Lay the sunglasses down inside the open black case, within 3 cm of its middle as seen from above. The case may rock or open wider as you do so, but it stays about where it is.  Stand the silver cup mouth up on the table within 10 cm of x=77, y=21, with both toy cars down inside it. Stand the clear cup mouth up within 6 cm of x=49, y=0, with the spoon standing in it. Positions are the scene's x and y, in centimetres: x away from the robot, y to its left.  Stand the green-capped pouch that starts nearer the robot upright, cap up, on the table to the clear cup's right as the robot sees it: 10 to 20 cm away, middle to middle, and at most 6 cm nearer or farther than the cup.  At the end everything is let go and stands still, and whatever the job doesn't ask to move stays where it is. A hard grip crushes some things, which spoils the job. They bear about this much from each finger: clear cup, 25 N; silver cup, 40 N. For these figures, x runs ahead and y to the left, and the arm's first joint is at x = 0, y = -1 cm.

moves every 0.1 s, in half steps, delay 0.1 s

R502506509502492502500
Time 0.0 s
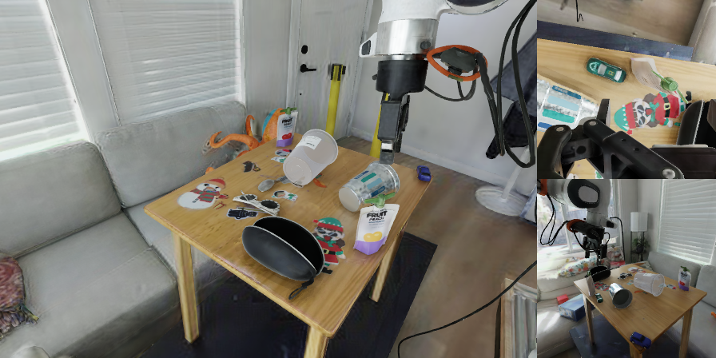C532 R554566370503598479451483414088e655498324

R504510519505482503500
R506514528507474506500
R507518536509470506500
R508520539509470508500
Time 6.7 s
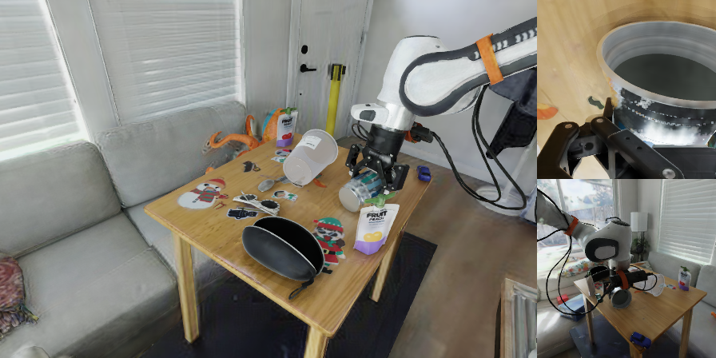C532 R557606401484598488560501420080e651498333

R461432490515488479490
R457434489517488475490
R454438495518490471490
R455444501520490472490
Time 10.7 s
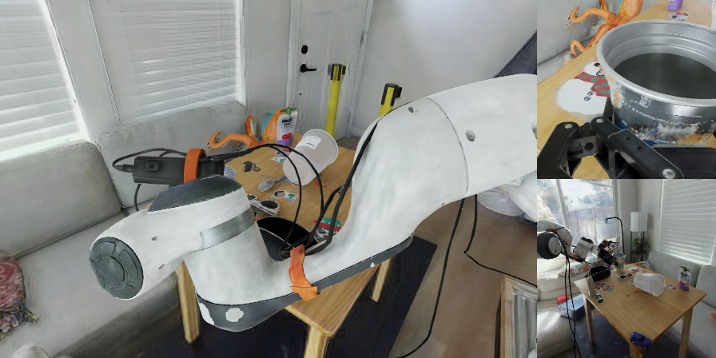C532 R471597383512537592599495489080e579542321

R490472516512508509490
R499472516511508508490
R501472516509508508490
R503472515509508506490
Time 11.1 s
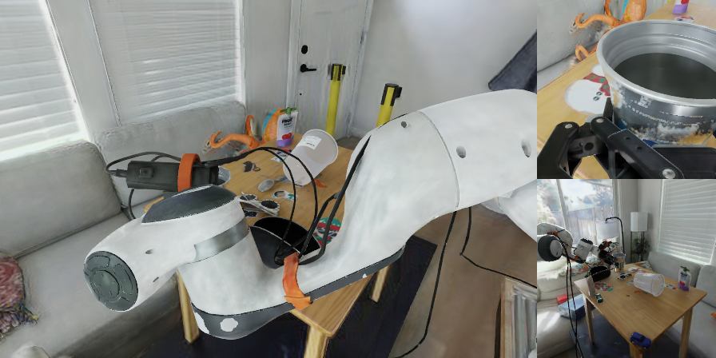C532 R470596384512535593599496489080e578545321

R501478513509508506490
R502488509505506505490
R501498506
R499502504
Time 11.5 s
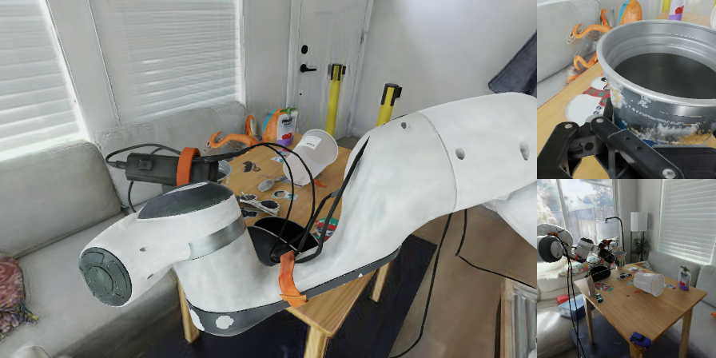C532 R470593385514532594599499485080e577546321

hold
hold
hold
hold
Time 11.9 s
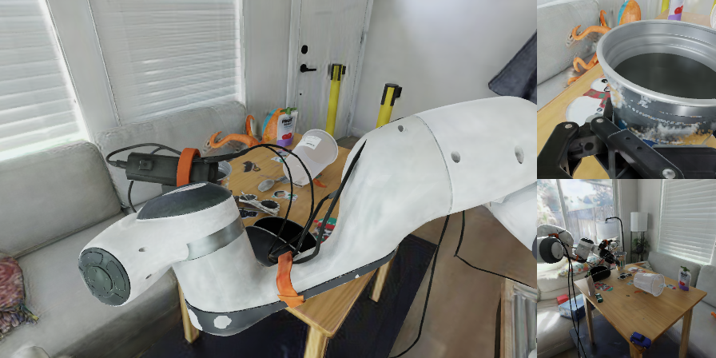C532 R470593385514532594599500485080e577547321

hold
R502510500
R502518500497500495490
R502524502
R502528502
R500526500
R500524498
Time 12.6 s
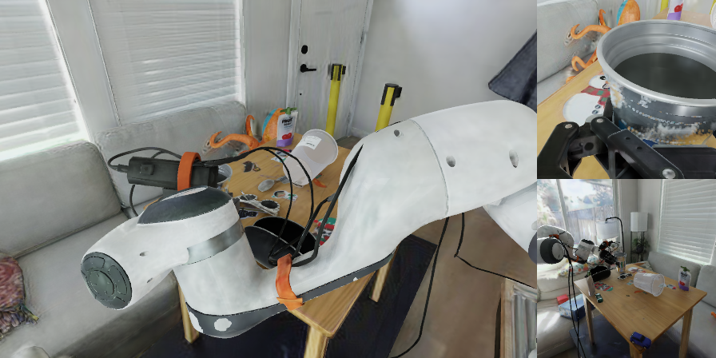C532 R470596386515532594599498485080e577548321

R498516498
R498512498
R498510498
R498510498
R498510498498500500514
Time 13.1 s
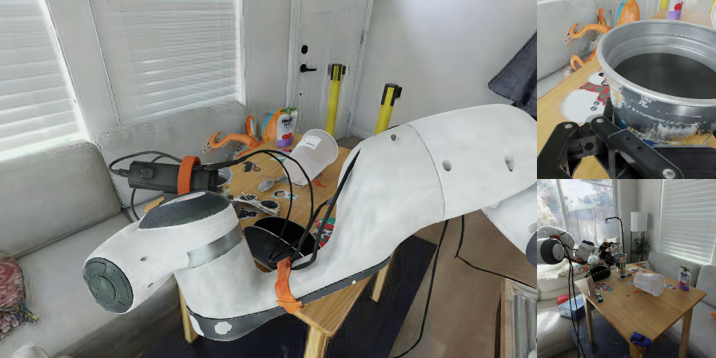C532 R470597386515532594599498485080e576549321

R498510498498500500508
R498510498498500500508
R498510498
R498504500
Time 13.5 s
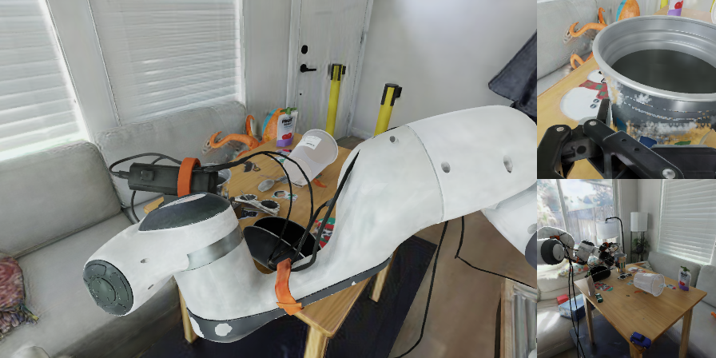C532 R470598386515532594599497485088e576549321

hold
hold
hold
hold
